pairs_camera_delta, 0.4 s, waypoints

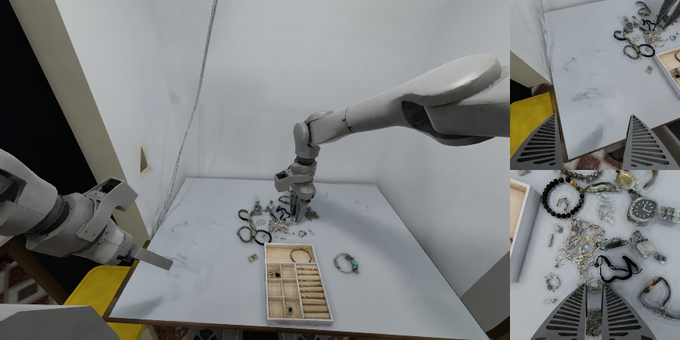R 155 174 782, -1 84 54, -31 -51 80, 26. L -256 200 483, 13 57 81, 93 21 -30, 119. Base. Camera 577, 2 -85 -53

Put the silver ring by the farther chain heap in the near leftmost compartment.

R: position x=-3 y=+0 z=+0 rotation rx=-0.1 ry=-0.7 rz=+0.3 grip=-8 | L: position x=+0 y=+1 z=+0 rotation rx=+0.3 ry=-0.1 rz=+0.0 | base forward=+0 left=+0 turn_left=-0.1
